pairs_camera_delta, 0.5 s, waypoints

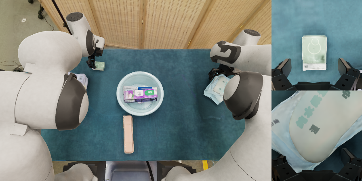R 509 -74 916, 0 55 83, -99 11 -8, 82. L -246 -180 898, 1 37 93, -10 93 -36, 78. Camera 839, 0 -37 -93

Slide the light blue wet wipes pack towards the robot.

R: position x=-39 y=+87 z=-42 rotation rx=-0.2 ry=+1.5 rz=-0.9 grip=+1 | L: position x=+0 y=+0 z=+0 grip=+1
